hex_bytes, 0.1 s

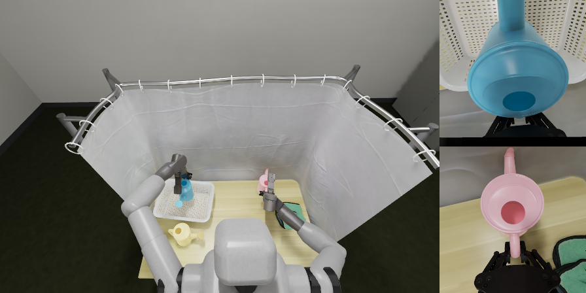R 264 1146 616, 13 76 63, 98 0 -19, 15. L -234 1078 683, 4 97 23, -99 1 11, 15. Camera 1265, -2 75 66, 100 2 0

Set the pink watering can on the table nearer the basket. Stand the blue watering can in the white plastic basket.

7C17707D08088007E8FFF8327FB89B7F880381CFFF
